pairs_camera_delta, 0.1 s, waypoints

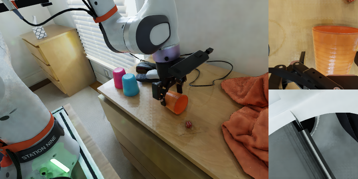R 144 37 572, 23 82 52, -78 48 -40, 89. Camera 438, -16 -77 -62

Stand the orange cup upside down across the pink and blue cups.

position x=-7 y=+1 z=+6 rotation rx=-13.5 ry=+9.7 rz=-6.4
